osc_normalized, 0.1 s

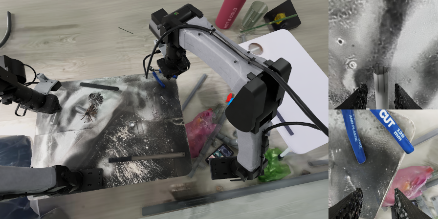R 368 -74 90, -1 -1 -100, 37 -93 0, 35. L 276 404 29, -2 -1 -100, -21 -98 1, 29. Camera 85 -6 609, 27 -5 -96, -7 -100 4

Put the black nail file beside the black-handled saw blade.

[0.000, 0.000, 0.000, 0.000, 0.000, 0.000, 0.29, 0.021, -0.036, 0.046, 0.002, -0.003, -0.166, 0.37]
